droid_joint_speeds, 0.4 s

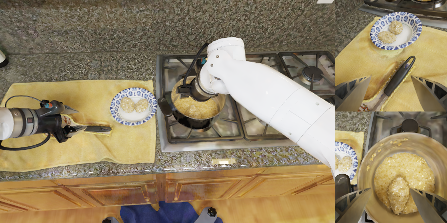R joints 41 -63 -43 -74 172 46 -43, 605 -151 182, 43 7 -90, 2 -100 -7, 57. L joints 21 -29 -40 -80 -22 35 -69, 577 240 129, 45 -51 -73, -86 -47 -20, 63. Camera 171 -8 770, 54 -7 -84, -10 -99 2

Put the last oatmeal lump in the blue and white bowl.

[-0.32, 0.00, 0.11, 0.27, 0.19, 0.14, -0.21, 0.33, -0.32, -0.20, 0.31, 0.32, 0.22, -0.31, -0.30, 0.36]
